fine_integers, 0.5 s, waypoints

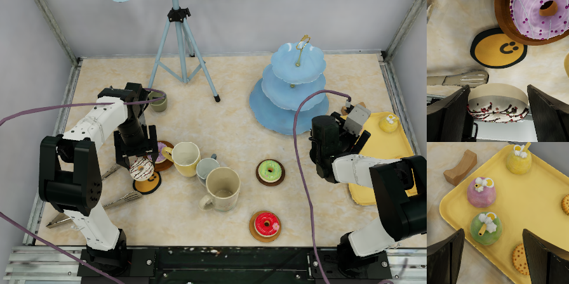R 350 -349 86, 66 -68 -33, -70 -71 7, 66. L 260 257 83, -5 1 -100, 22 -98 -2, 66. Camera -172 9 979, 49 4 -87, 1 -100 -4
34996,-34946,8602,20762,-7917,14330,6632,25998,25749,8343,-31080,-3429,833,6634

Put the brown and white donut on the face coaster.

35874,-35020,8548,20550,-8129,15063,6648,26004,25716,8375,-31030,-3440,826,6338
